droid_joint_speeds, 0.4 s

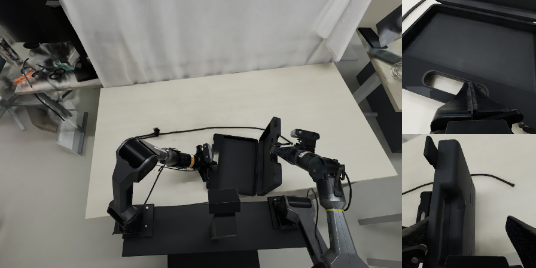R joints -12 41 -33 12 53 4, 189 -290 224, 58 8 -81, -19 -95 -23, 100. L joints -40 117 -39 57 -38 -22, 211 -37 37, 8 -75 -66, -99 -14 3, 0. Camera -102 25 956, 45 -1 -89, -5 -100 -1

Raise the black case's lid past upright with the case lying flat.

[-0.78, 0.10, 0.02, 0.24, 0.07, -0.93, 0.00, 0.00, 0.00, 0.00, 0.00, 0.01, 0.00, 1.00]
